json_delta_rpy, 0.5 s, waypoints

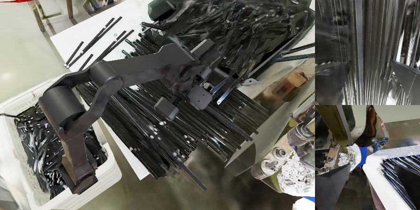R 353 -230 266, 75 2 -66, 2 -100 0, 86. L 377 236 62, 24 4 -97, -95 -19 -24, 78. Camera 96 6 725, 27 35 -90, 79 -61 0

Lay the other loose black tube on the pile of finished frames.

{"right": {"position": {"x": 0.0, "y": 0.1, "z": 0.2}}, "left": {"position": {"x": 4.5, "y": -0.2, "z": -19.2}, "rotation": {"roll": 0.8, "pitch": 0.1, "yaw": -0.1}, "grip": 0.90}}
